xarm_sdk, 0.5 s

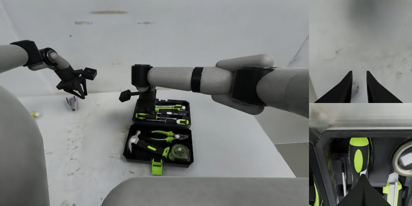R 498 95 46, 1 -1 -100, 100 -8 1, 0. L 528 364 117, -3 -25 -97, -100 9 1, 19. Base. Camera 62 60 543, 70 1 -71, 1 -100 -1
right.set_servo_cartesian([498.0, 95.1, 45.7, 179.4, 0.3, 85.6])
right.set_gripper_position(0)
left.set_servo_cartesian([528.0, 364.3, 116.5, 179.7, -14.8, -95.2])
left.set_gripper_position(181)
base.move(0.0, 0.0, 0.0)

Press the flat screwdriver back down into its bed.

right.set_servo_cartesian([492.6, 97.1, 71.6, 180.4, -1.4, 86.4])
right.set_gripper_position(123)
left.set_servo_cartesian([534.0, 332.8, 115.9, 179.2, -17.4, -94.4])
left.set_gripper_position(235)
